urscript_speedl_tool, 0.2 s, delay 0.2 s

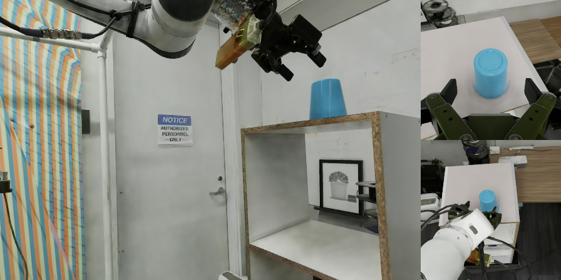R 209 -151 479, 74 61 27, 34 0 -94, 88. Camera 250, 0 -3 100, 100 4 0

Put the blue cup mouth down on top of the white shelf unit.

speedl(in_tool([0.002, 0.001, 0.004, -0.01, -0.01, -0.01]), a=5)
rq_move(1)
